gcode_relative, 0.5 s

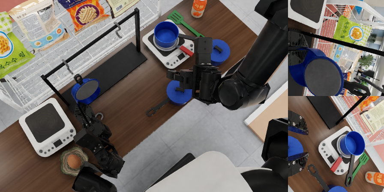R 389 -299 133, 55 -16 -82, -56 -80 -22, 42. L 534 33 99, 95 -14 -29, -7 -96 26, 3. Camera 174 47 1040, 24 -21 -95, -66 -75 0

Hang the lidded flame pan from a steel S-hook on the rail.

T1 G91 G1 X-7.6 Y-45.2 Z-13.5 A-5.7 B1.7 C-19.8 S41.0
T2 G91 G1 X0.8 Y0.7 Z-0.8 A-0.2 B0.0 C0.5 S0.0
